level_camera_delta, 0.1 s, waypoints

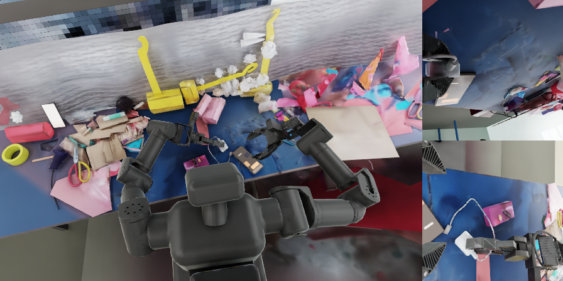R 152 1064 524, -76 64 -12, -15 1 99, 93. L 26 1163 594, 89 45 -3, 40 -81 -44, 22. Camera 1206, -2 88 47, 100 2 0

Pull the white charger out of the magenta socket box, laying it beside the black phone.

R500500500501500500502 L500505500500500500478
